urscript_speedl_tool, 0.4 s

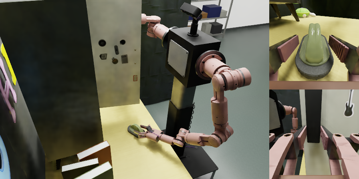R -6 608 1253, 27 -9 -96, -96 0 -27, 29. L 24 1045 1028, -74 26 62, 64 0 77, 64. Camera 1090, 0 56 83, 100 0 0

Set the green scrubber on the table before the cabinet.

speedl(in_tool([0.000, 0.000, 0.000, 0.00, 0.00, 0.00]), a=5) # right
rq_move(255) # right
speedl(in_tool([0.095, 0.007, -0.156, 0.00, 0.00, 0.00]), a=5) # left
rq_move(51) # left
